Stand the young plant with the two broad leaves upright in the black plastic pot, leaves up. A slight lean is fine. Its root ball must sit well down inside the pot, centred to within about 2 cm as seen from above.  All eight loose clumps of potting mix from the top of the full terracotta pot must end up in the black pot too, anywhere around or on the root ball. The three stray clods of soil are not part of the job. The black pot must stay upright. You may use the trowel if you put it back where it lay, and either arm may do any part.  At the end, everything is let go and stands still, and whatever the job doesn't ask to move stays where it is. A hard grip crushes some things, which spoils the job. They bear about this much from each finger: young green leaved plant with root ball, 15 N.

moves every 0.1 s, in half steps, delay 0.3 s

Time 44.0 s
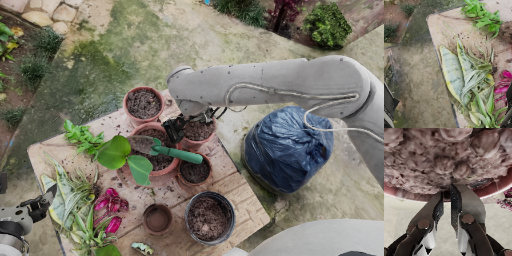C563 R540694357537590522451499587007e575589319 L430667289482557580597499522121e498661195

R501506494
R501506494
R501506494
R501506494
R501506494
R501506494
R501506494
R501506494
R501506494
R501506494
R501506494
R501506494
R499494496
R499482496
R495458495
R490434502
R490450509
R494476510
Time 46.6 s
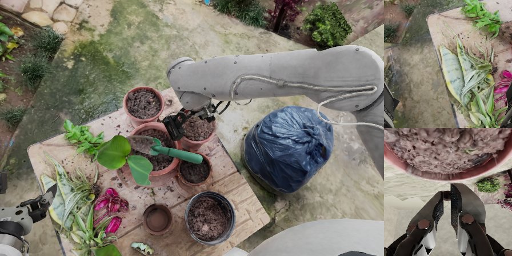C563 R540686355537591520451501587007e577583319 L430667289482557580597499522121e498661195

hold
R499496471498506509500
R498492441498512517500
R500492449495508514500
R502492448496510516500
R501492436497514519500
R501490428495512520500
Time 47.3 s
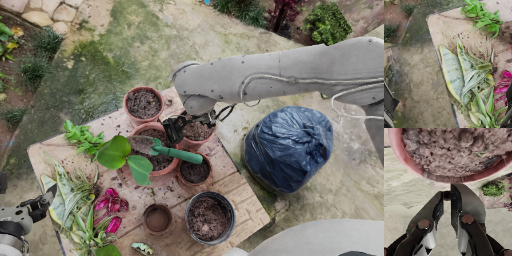C563 R539684349532593518456497590007e581579320 L430667289482557580597499522121e498661195

R499492428495512520500
R500496426495514520500
R502498423495514520500e547496513
R503498452497506511500e534502512
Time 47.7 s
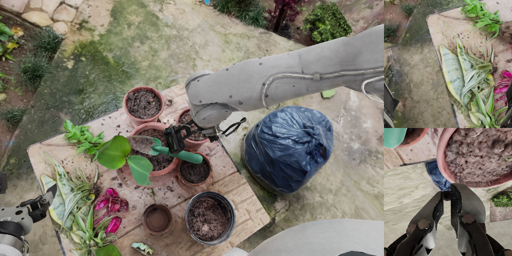C563 R539683337520597514466494594007e588573322 L430667289482557580597499522121e498661195

R500502449496508516500
R498504435495514522500
R504502433492512518500
R503504435494512518500
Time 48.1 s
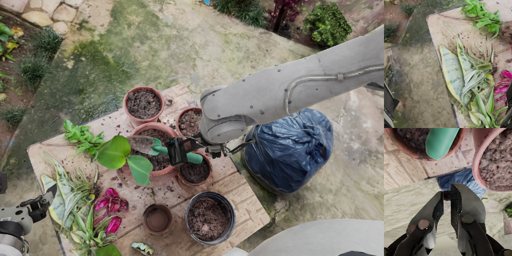C563 R539682325509599511475492596007e595571324 L430667289482557580597499522121e498661195

R501506428495514522500
R504506423495512520500
R506508422494512518500e526536514
R503510421493514520500e525546517
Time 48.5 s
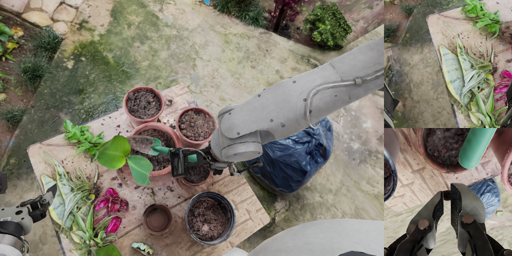C563 R538683313495599509487491599007e601572325 L430667289482557580597499522121e498661195

R502510417491514521500
R503512419493514520500
R501514419493514522500
R505516427492510518500
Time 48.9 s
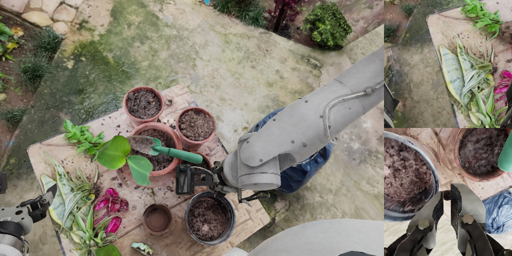C563 R537684299480598508499492600007e606578328 L430667289482557580597499522121e498661195

R497534439493510514500
R488548451495510514500
R489552453495508512500
R491548471496506507500
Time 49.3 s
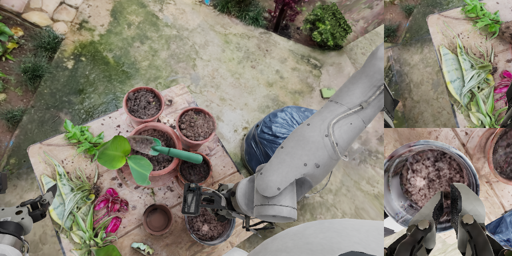C563 R537686286466594508510495599007e607589330 L430667289482557580597499522121e498661195

R492544485
R493536496496502501500
R493528498499502502500
R497524497
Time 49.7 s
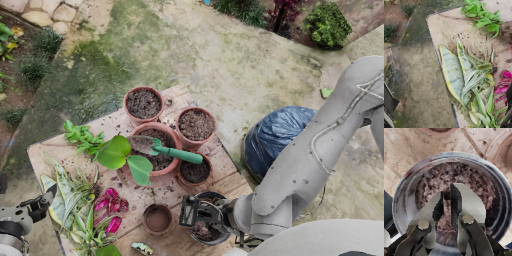C563 R533695280459591508516498599007e604602329 L430667289482557580597499522121e498661195

R497522497498500500500
R497518497
R498518499500502502500
R499512496
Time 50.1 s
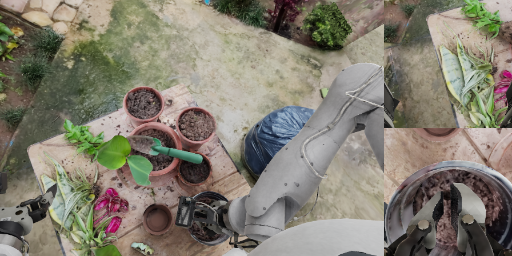C563 R531699280458590508517499598007e603606329 L430667289482557580597499522121e498661195

R503514495498500499518
R499514496498498499518
R500510498500500500512
R501506496
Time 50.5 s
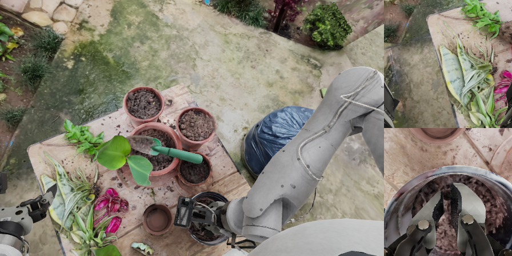C563 R531702280456590509518499598009e603608328 L430667289482557580597499522121e498661195

R503504495
R503504495e494494499
R503504497e494494499
hold
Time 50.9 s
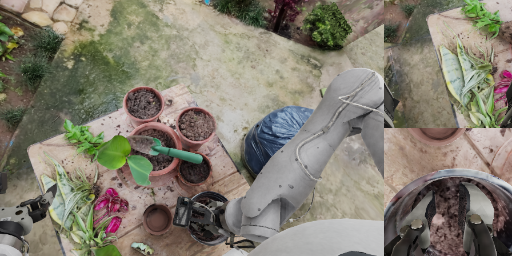C563 R530703280456590509518500598024e603609328 L430667289482557580597499522121e498661195

hold
hold
hold
hold
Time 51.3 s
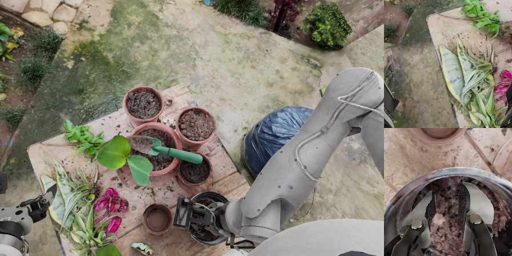C563 R531703280456590508518500598024e602609328 L430667289482557580597499522121e498661195

hold
hold
R514464499500504498500
R528428497500508498500
R523410517498516500500
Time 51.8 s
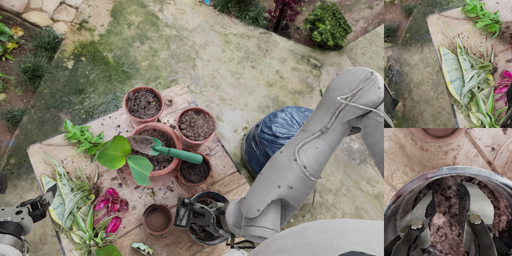C563 R531703280456590508518500598024e602607328 L430667289482557580597499522121e498661195

R518412541500522500500
R505440563502528500500
R493466574500530500500
R490482558500524500500
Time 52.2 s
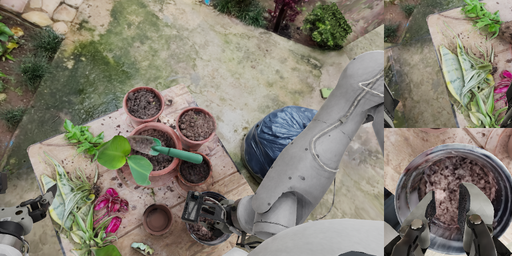C563 R535693280459591509525502597024e603598329 L430667289482557580597499522121e498661195

R490488558500524500500e512476497
R488490567500526498500e507472496
R487490571500524498500
R488492571500526498500
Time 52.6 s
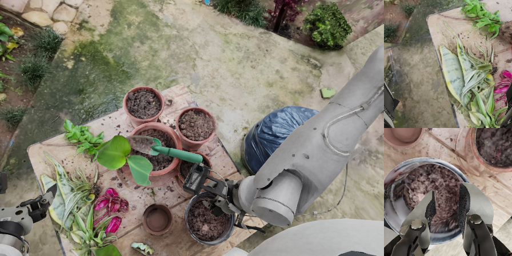C563 R536685292463592516545502589024e608587330 L430667289482557580597499522121e498661195

R487490573500530498500
R488492567498526499500e497476497
R487496565498526499500e490474494
R488494577501530498500
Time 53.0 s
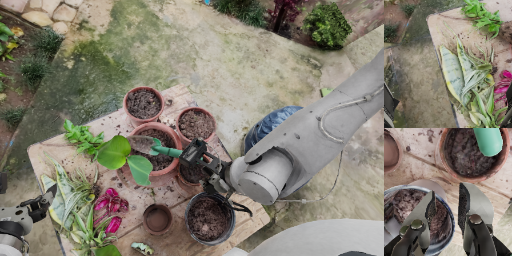C563 R534683306469593522560501580024e610584329 L430667289482557580597499522121e498661195

R490496560500524498500
R489500556498522499500
R491506564498526499500e478484495
R488506571498526499500e471478493
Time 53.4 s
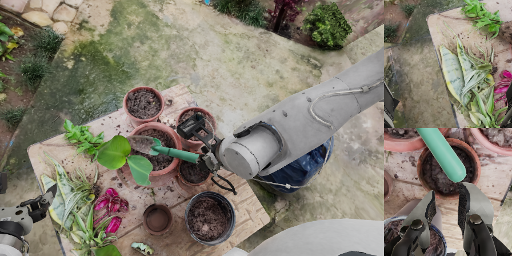C563 R532682320475593526575501566024e609581329 L430667289482557580597499522121e498661195

R488508577501524496500
R488510571499524496500
R493514555500522498500
R495512538500516498500e469490493
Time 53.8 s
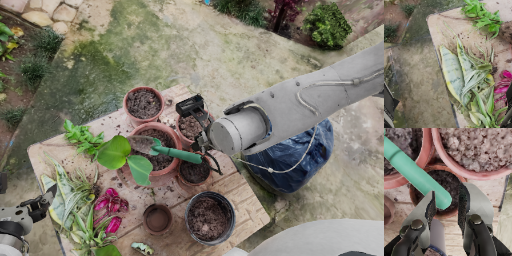C563 R530683330480594527584502554024e606579328 L430667289482557580597499522121e498661195

R493512531498512499500e465482490
R496504534501510498500
R496504528501510498500
R498506519500508498500e475486490
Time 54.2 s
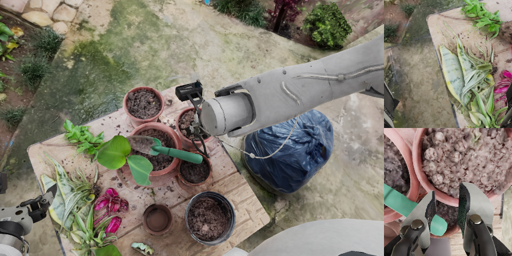C563 R529686342486595528592501540024e601580328 L430667289482557580597499522121e498661195

R499508513498506499500e470480489
R500502518
R498502517502504500500
R497504515500506500500
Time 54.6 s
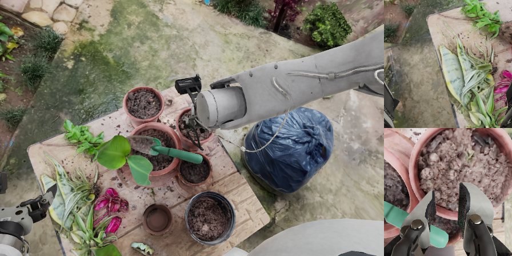C563 R528687347489595528594501533024e597578326 L430667289482557580597499522121e498661195

R498506511498506499500e474486488
R499504502e476482487
R501498506
hold
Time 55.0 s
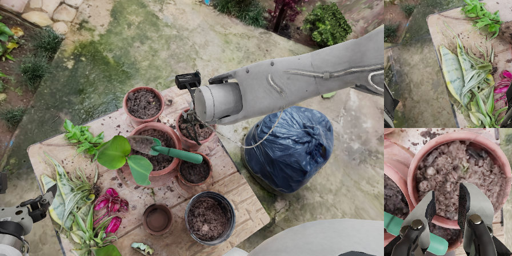C563 R527688350490595529595501530024e594577325 L430667289482557580597499522121e498661195

hold
hold
hold
R502512500502502501500
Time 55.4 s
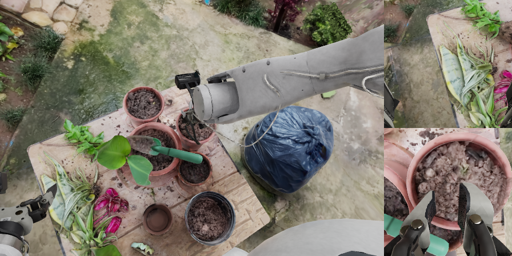C563 R528688351491595529595500530024e591575324 L430667289482557580597499522121e498661195

R504524499505504503500
R504528493
R502526491e480504495
R499518496e477496491
R502510501
R499504502502500500483
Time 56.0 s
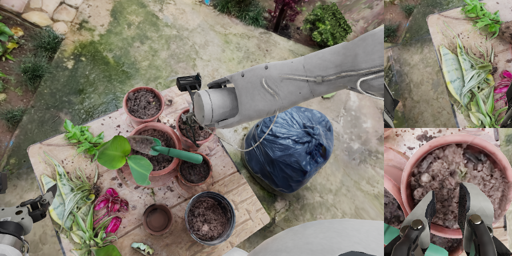C563 R528692351490595531596501528024e591577324 L430667289482557580597499522121e498661195

R500502500500500500483
R500502500500500498490
hold
hold
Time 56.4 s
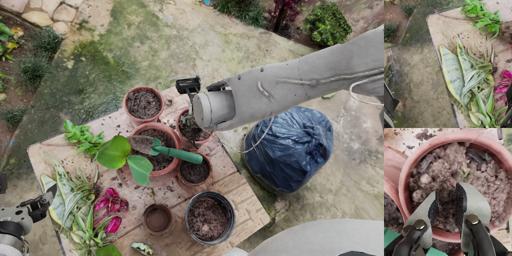C563 R528693351490595531596500528014e589577323 L430667289482557580597499522121e498661195

R501504498
R501484498
R501466498
R498452500
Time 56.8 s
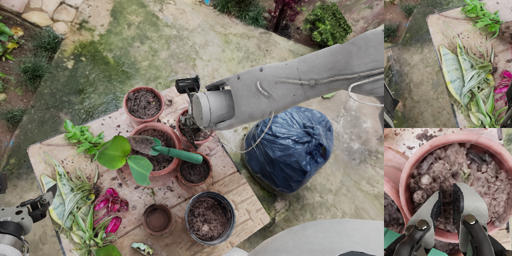C563 R528693351491595531596500528011e588576323 L430667289482557580597499522121e498661195

R496450501
R496468501e499470488
R496486501e494482491
hold
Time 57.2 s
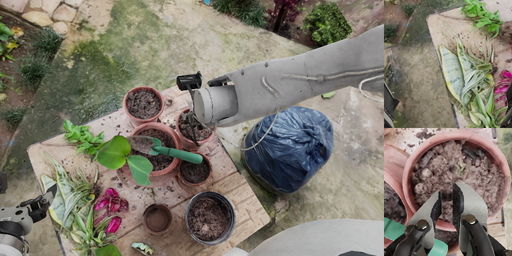C563 R528688351492595531596499528011e589573323 L430667289482557580597499522121e498661195

hold
hold
R504494472501488504490
R507492445499478506490
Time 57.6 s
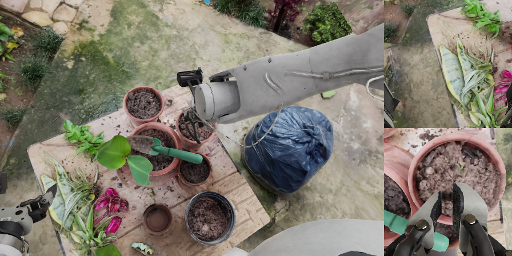C563 R528685351491595531596500528011e590569321 L430667289482557580597499522121e498661195

R514490431499472506504
R512488433500472508500
R512490448499480506490
R512492448499480506490
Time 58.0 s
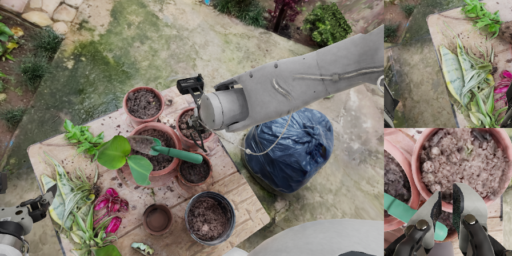C563 R529684343485594530592502538011e592567321 L430667289482557580597499522121e498661195

R511494437502476508504
R513496435499478506500
R513498435499474506490e526500506
R512498433502470508490e527504508
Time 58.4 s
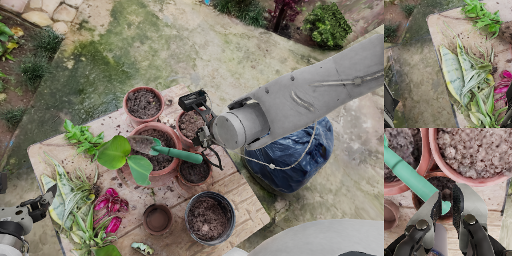C563 R530682331475593527584507553011e597563321 L430667289482557580597499522121e498661195

R508500449499480506504
R508502447497480505500
R508502438500474508490
R512504450499480506490
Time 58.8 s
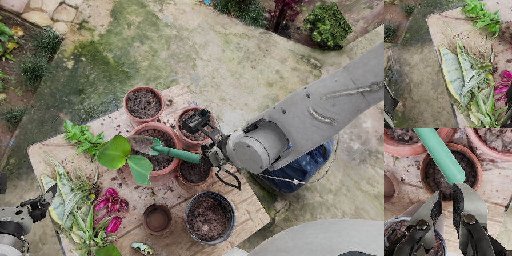C563 R533682318466592522572510568011e601562321 L430667289482557580597499522121e498661195

R512506450499480504504
R510504438499474506500
R512506441499478504490e504514507
R514508441499478504490e502520510
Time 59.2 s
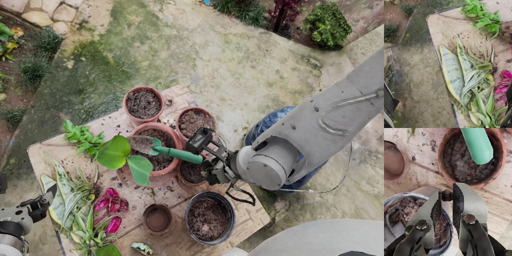C563 R534683307459590516560514579011e601562321 L430667289482557580597499522121e498661195

R510506432500474508504
R510506440499478506500
R510514440499476504490
R507520435500468508490
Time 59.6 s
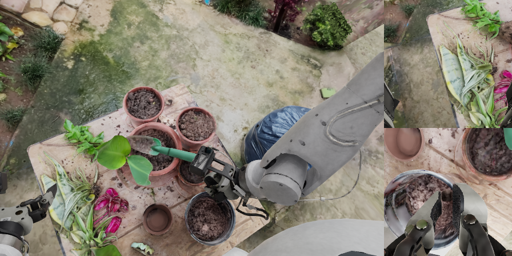C563 R536683298454588510547515587011e601564322 L430667289482557580597499522121e498661195

R499540438498472507504
R491554455499482502500e460564512
R484554467499488502490e466564511
R488530478498494500490
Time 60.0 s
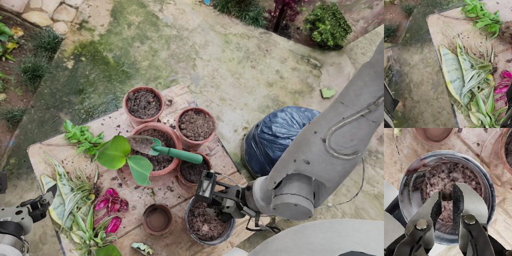C563 R536686283447585499526517595011e596568323 L430667289482557580597499522121e498661195

R489524490500496500504
R484526496500496502500
R484528496500494502490
R489524497
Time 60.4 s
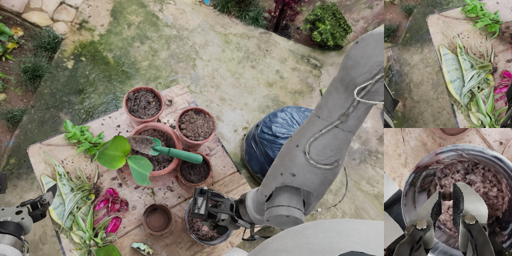C563 R535694278446584494518518597011e590577324 L430667289482557580597499522121e498661195

R491520498500498500504
R493518498e499520504
R494516499500498502490e501520504
R492512500
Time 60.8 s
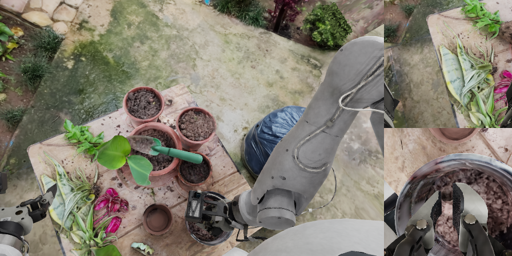C563 R532699277446584493515518597011e586581324 L430667289482557580597499522121e498661195

R492512500498500500515
R493512498498498500515
R496508499500498500512
hold
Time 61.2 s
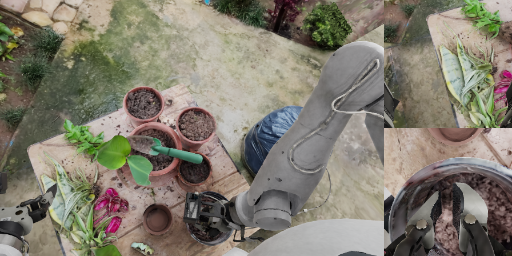C563 R531702277446584492514518597012e585585324 L430667289482557580597499522121e498661195

hold
hold
R513470503
R528440505502498500500
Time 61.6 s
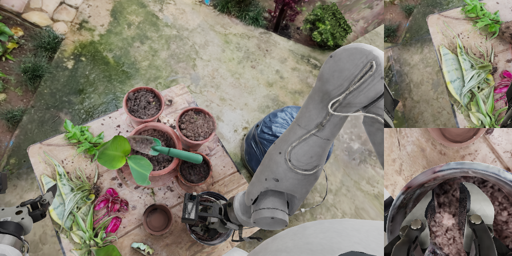C563 R530703277446584492513518597025e585585324 L430667289482557580597499522121e498661195

R535418524503498497500
R535412541505496497500
R513434563507494496500e567416488
R498462575507492494500e551442488
R488474579507494496500
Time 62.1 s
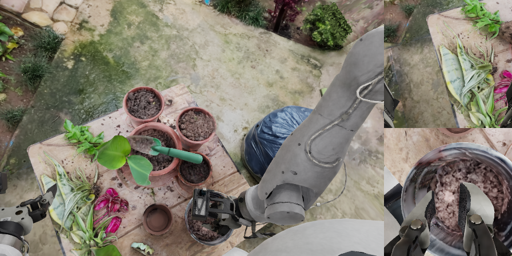C563 R535694278448585491512518598025e590575323 L430667289482557580597499522121e498661195

R487482581509494496500
R487488579507494494500
R485490580507494496500
R487492579509494496500e512494499
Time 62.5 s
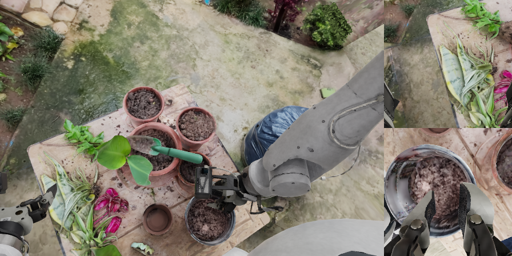C563 R537684291453588490506514599025e600561320 L430667289482557580597499522121e498661195

R487494579507494494500e511500502
R484490576505494495500
R486494578507494494500
R486496578507492494500
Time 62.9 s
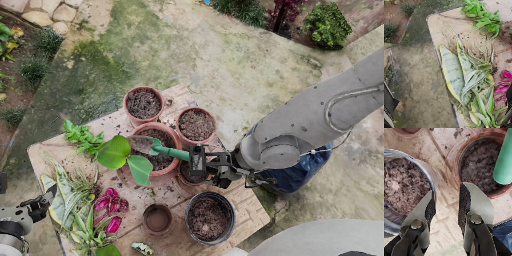C563 R536683304457590492502510599025e601558319 L430667289482557580597499522121e498661195

R486498578507492494500
R487502575507494494500e497520511
R489506575507494494500e497526515
R484506570503494495500
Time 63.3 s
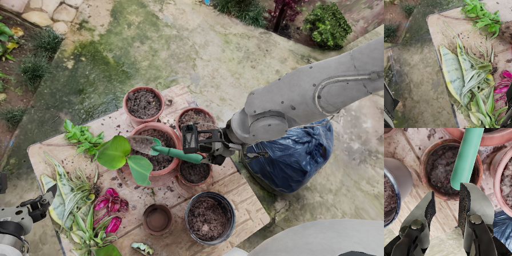C563 R532682321462592492496507600025e600558319 L430667289482557580597499522121e498661195

R485510572505494495500
R486512567505494495500
R491514556503494495500
R492512545503496497500e495528512
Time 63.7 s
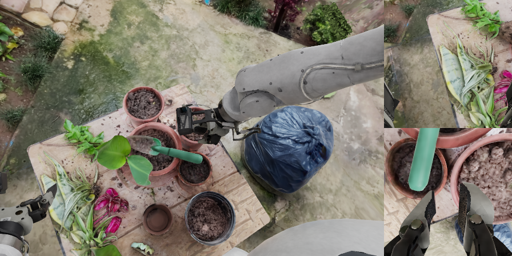C563 R531683335467594493491504600025e599562321 L430667289482557580597499522121e498661195

R494510536503498497500e497526511
R492508527501498498500
R494506524
R494504518502498500500
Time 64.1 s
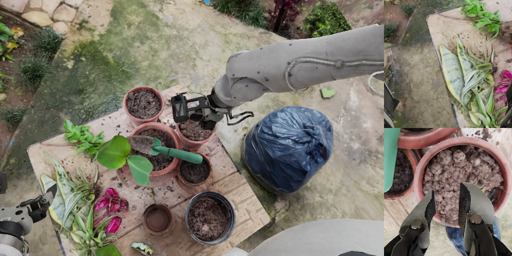C563 R529686346470595495487501599025e595567322 L430667289482557580597499522121e498661195

R496504516
R497504513502498500500
R497504513501496498500
R497504513
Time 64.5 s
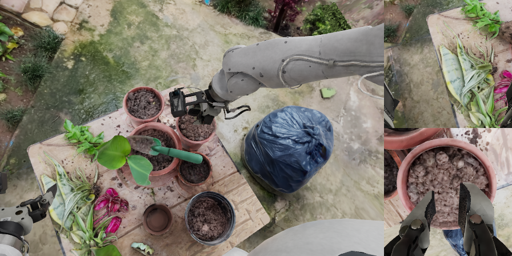C563 R528687351471596495486501599025e594570323 L430667289482557580597499522121e498661195

R497504513
R500502508
hold
hold
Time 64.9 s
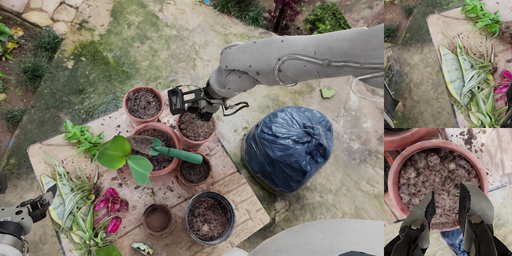C563 R527687353472596495484500599025e593572323 L430667289482557580597499522121e498661195

hold
R498516499
R493528498
R495530495
R498524499
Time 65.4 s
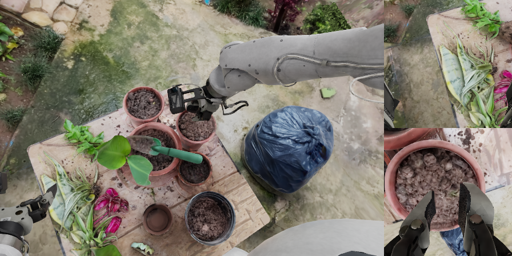C563 R527688354473596496484500599025e592573324 L430667289482557580597499522121e498661195

R498518500
R498514500
R498506500500500500482
R500504500500500500482
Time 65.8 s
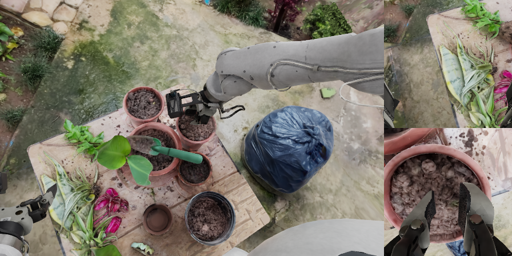C563 R527693353473596495484500599025e591576324 L430667289482557580597499522121e498661195

R501504498500500500490
hold
hold
hold
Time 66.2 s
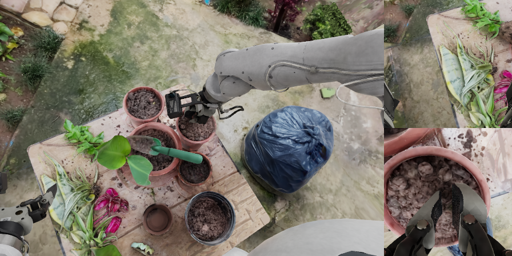C563 R526694354473596496484500599010e590577324 L430667289482557580597499522121e498661195

R501484498
R501466498
R499452502
R497448505e525474500
R494466501e521486501
R494484501
